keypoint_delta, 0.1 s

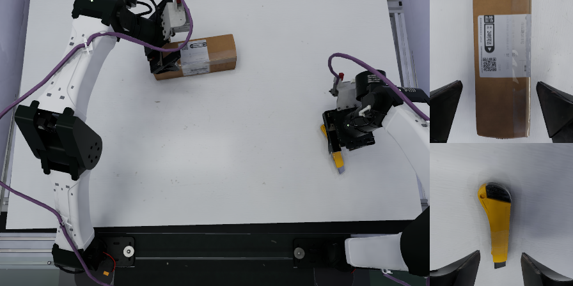R 330 715 126, 0 100 1, 98 0 19, 48. L -103 663 376, 72 68 15, 16 5 -99, 95. Camera 749, 0 98 19, 100 0 0

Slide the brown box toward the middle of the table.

R499517496504500496496501493 L499514502500498496498505496
